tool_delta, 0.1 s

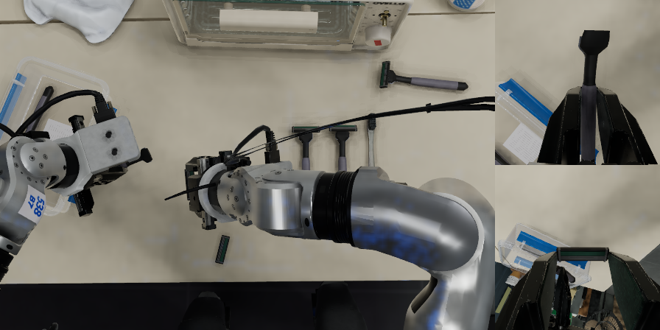R -94 728 99, -48 86 19, 7 25 -96, 38. L -192 747 127, 38 91 16, 34 2 -94, 11. Camera 842, -4 99 17, 100 4 0

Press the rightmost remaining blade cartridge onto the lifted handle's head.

R491494494502495494462 L513507501500504513489
